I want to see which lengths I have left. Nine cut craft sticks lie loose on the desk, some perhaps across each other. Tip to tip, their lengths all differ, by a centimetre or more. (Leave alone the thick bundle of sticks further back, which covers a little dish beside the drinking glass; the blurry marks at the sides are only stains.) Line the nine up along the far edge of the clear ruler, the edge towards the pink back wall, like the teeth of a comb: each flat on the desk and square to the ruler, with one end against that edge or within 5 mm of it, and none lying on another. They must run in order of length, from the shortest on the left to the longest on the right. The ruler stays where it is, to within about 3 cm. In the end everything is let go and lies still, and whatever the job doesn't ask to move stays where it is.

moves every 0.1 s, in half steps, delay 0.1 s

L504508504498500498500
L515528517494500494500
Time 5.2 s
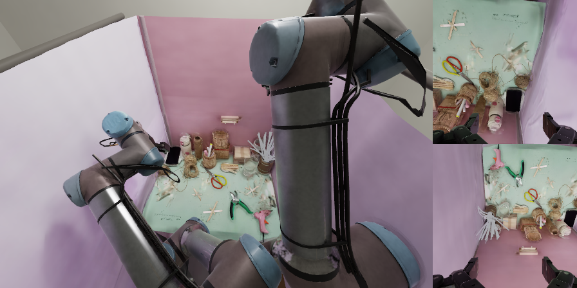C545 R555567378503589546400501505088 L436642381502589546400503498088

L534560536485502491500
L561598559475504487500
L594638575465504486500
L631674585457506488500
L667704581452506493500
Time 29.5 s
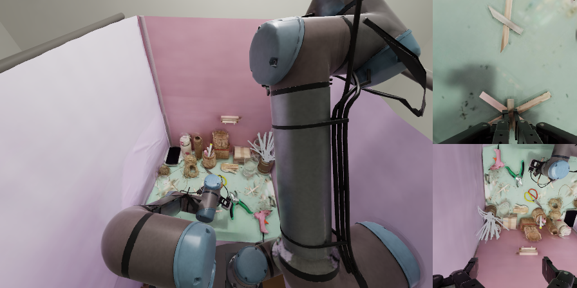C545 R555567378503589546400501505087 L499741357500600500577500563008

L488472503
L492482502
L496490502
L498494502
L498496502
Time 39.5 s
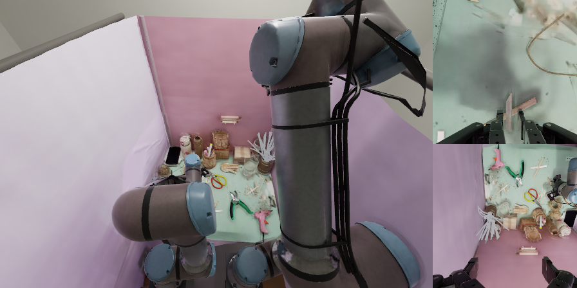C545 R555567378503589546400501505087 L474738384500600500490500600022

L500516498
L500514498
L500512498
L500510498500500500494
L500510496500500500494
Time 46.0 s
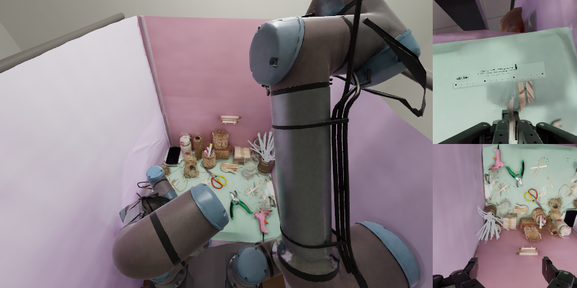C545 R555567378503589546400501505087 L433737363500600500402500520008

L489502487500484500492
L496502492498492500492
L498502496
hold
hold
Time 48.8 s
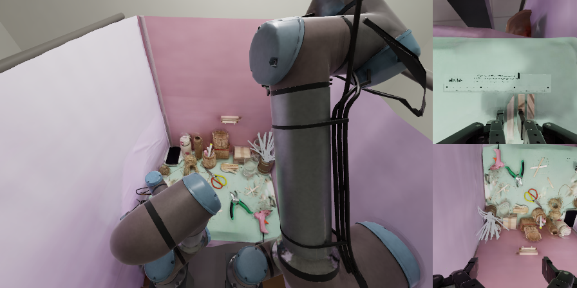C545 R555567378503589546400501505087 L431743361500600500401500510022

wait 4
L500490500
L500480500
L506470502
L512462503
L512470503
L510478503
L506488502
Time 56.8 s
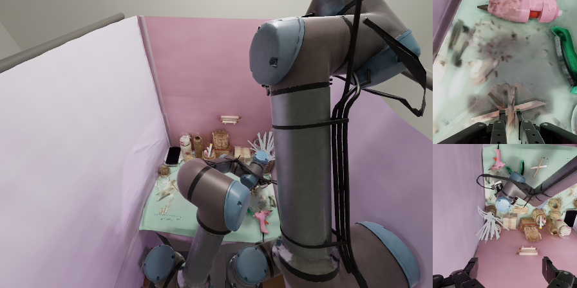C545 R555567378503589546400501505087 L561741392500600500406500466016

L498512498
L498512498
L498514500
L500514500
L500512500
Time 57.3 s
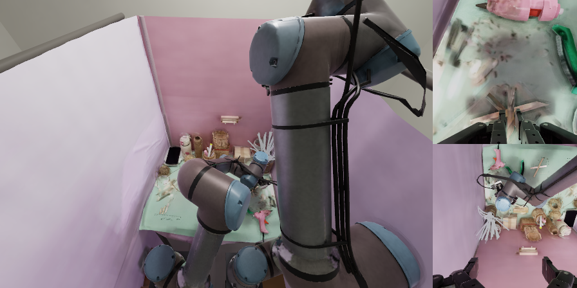C545 R555567378503589546400501505087 L561742392500600500406500466016

L500510500
L498508498
L498506498
L498504498
L498504498
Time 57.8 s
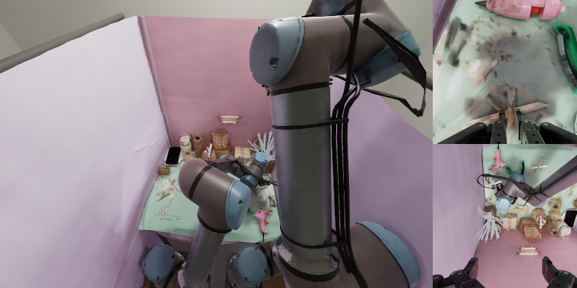C545 R555567378503589546400501505087 L561743392500600500406500466016

hold
hold
hold
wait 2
L500498502500500500483
L500498502500500500483
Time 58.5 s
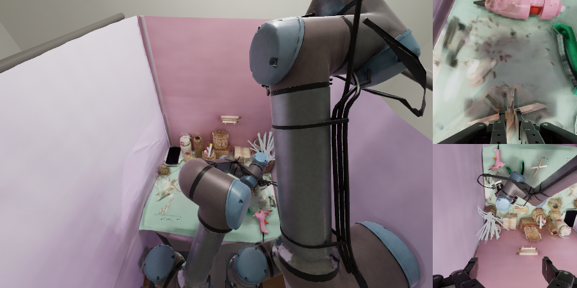C545 R555567378503589546400501505087 L561744392500600500406500466016

L500498500500500500483
L502498500
L502500500500500500491
L502498500500500500492
L502498500500500500492
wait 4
L500488500
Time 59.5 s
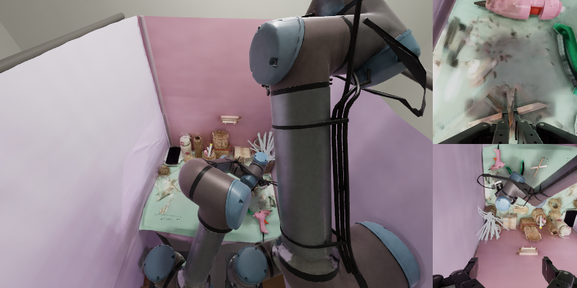C545 R555567378503589546400501505087 L561743392500600500406500466009

L500478500
L494466500
L488460499
L486464499
L488474499
L490484499
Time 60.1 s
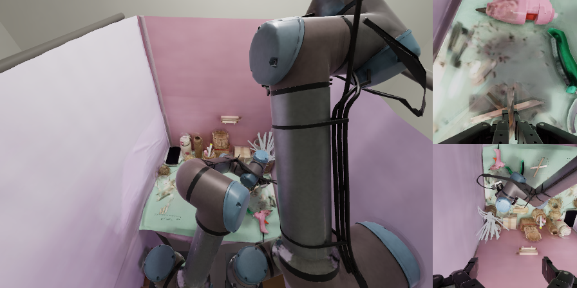C545 R555567378503589546400501505087 L560739391500600500406500466009

L494492498
L496496498
hold
hold
hold
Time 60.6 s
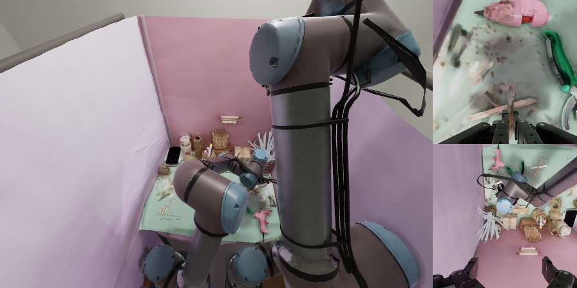C545 R555567378503589546400501505087 L559737391500600500406500466009

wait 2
L494500504
L477498511
L447494523500504500492
L412490535500506500492
L374484545500510500492
L337482551500512500492
L303480551502516500492
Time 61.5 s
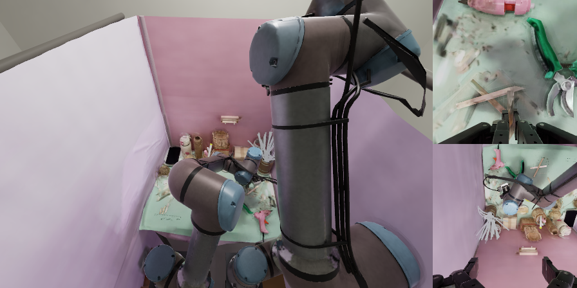C545 R555567378503589546400501505087 L549736395500600499405500468009

L272480545502518500492
L249480532502520500492
L233482517500522500492
L292486506500516500492
L287488490500518500492
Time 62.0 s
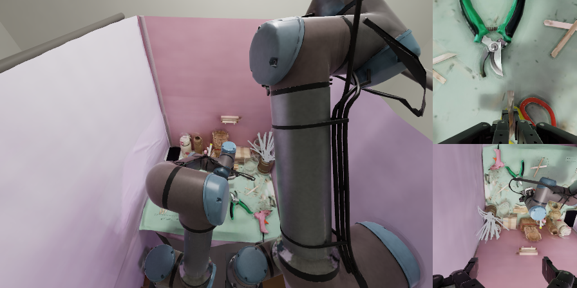C545 R555567378503589546400501505087 L516734401500600500403500477009

L282492472500518500492
L265494453500522500492
L254498434500524500492
L259502414500524500492
L272506397500524500492
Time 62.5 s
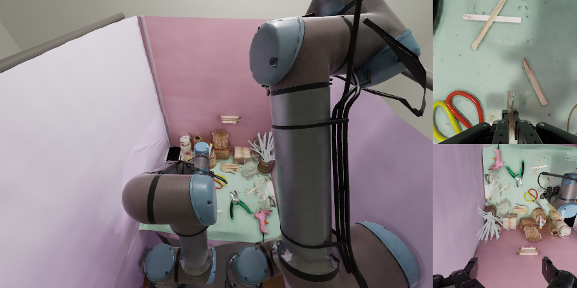C545 R555567378503589546400501505087 L481732397500600500401500488009

L293512384500524500492
L317516376500524500492
L341520375500522500492
L365522378500520500492
L389522386500518500492
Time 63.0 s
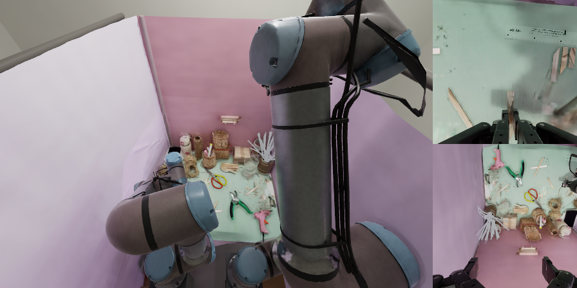C545 R555567378503589546400501505087 L450734380500600500400500500009

L412522397500516500492
L431520412500514500492
L450518429500512500492
L465512448500508500492
L478508467
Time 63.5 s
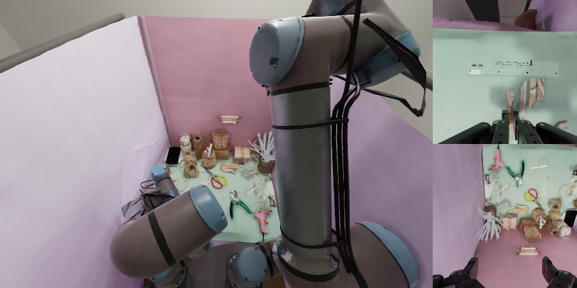C545 R555567378503589546400501505087 L437737365500600499400500508009

L489504481
L493502490
L498502496
hold
hold
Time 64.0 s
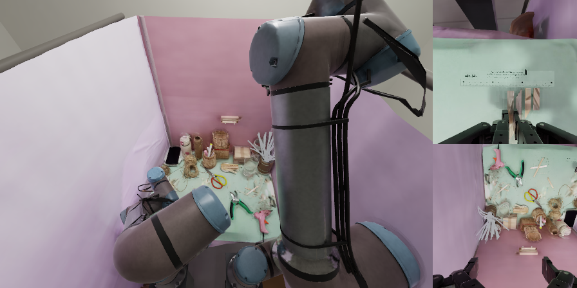C545 R555567378503589546400501505087 L435738362500600499400500510009

hold
L498508500
L498516500
L500522500
L500526500
L500526500
L500526500
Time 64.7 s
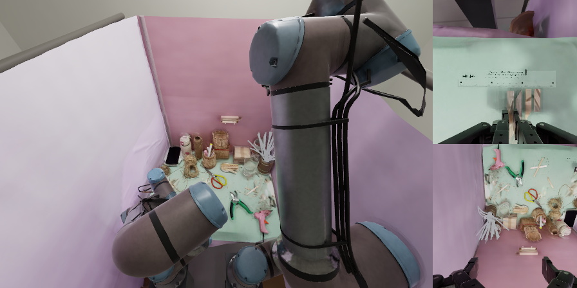C545 R555567378503589546400501505087 L435740362500600500400500510009

L500524500
L500518500
L500512500
L500506500
hold
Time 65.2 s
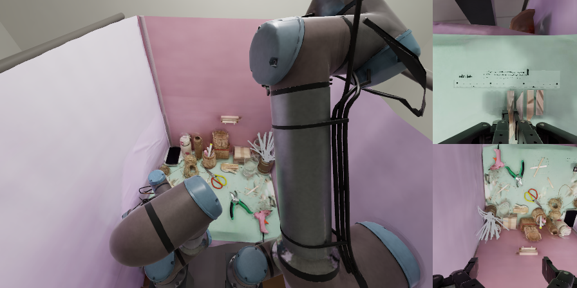C545 R555567378503589546400501505087 L435743362500600500400500510009

L500500500500500500514
L500500500500500500513
L500500500500500500513
L500498500500500500513
L500498500500500500512
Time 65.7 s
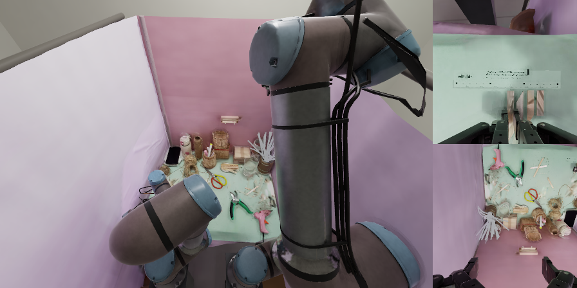C545 R555567378503589546400501505087 L435744362500600500400500510016

hold
hold
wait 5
L500490500
L500480500
L506472502
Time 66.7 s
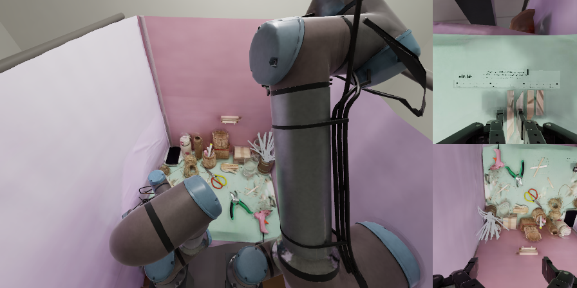C545 R555567378503589546400501505087 L435743362500600500400500510022

L512466505
L512472505
L512480505
L508488504
L504494502
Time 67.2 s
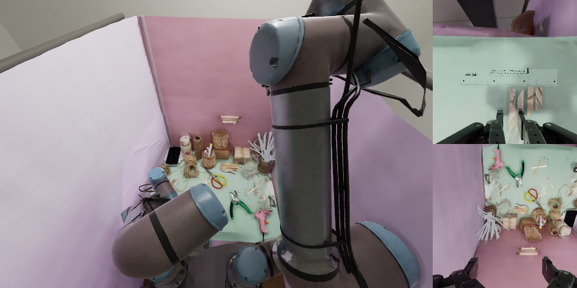C545 R555567378503589546400501505087 L436739363500600500400500510022

hold
hold
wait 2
L502500502
L508500506500496500500
L515498515500490500500
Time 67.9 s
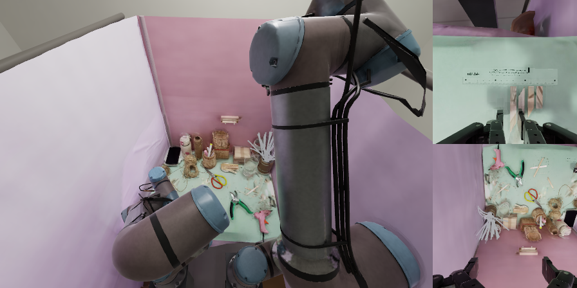C545 R555567378503589546400501505087 L437738363500600500400500510022

L525498523500482500500
L536498534500476500500
L546496541500468500500
L559496549500462500500
L569496554502458500500
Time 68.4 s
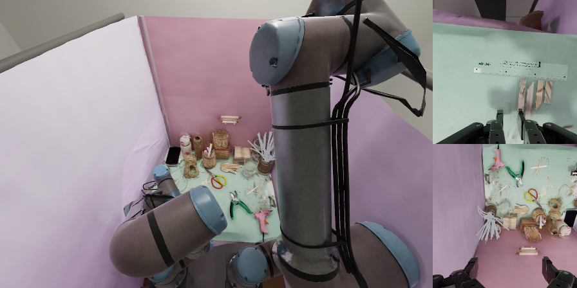C545 R555567378503589546400501505087 L441738367500600500400500500022

L579496558502454500500
L588498559500452500500
L596498559500450500500
L599500554500450500500
L603502550500450500500
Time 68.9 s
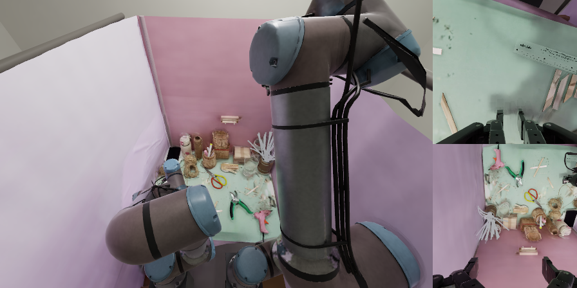C545 R555567378503589546400501505087 L453737375500600500403500476022

L603502544500452500500
L598504540500456500500
L592504533500460500500
L582504527500464500500
L567504520500472500500
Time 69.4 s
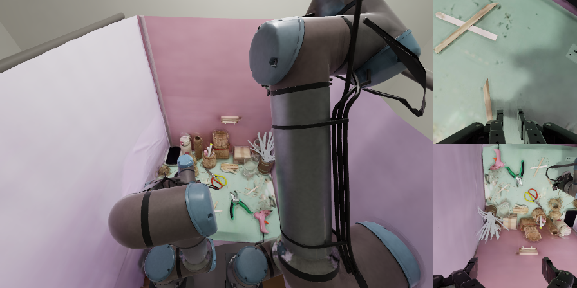C545 R555567378503589546400501505087 L467737382500600500411500454022

L551502515500478500500
L533502510500486500500
L518502505500492500500
L510502503
L504502502
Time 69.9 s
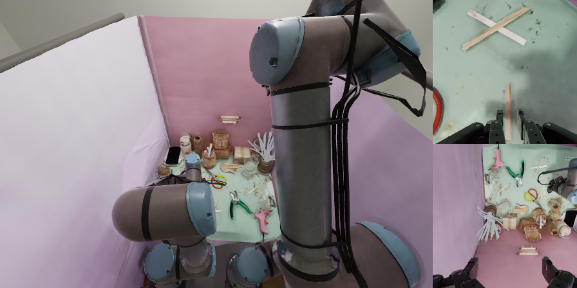C545 R555567378503589546400501505087 L475738384500600500417500444022

hold
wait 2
L500506500
L500510500
L500514500
L500516498
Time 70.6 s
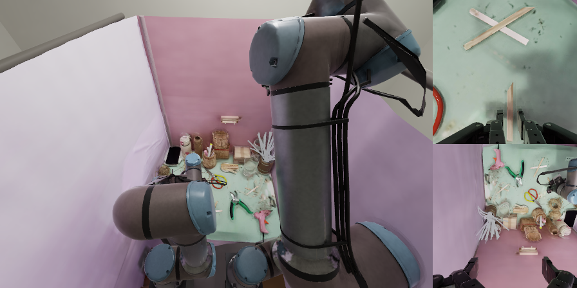C545 R555567378503589546400501505087 L475738384500600500417500444022

L500516498
L500516498
L500514498
L500512498
L500512498500502500494
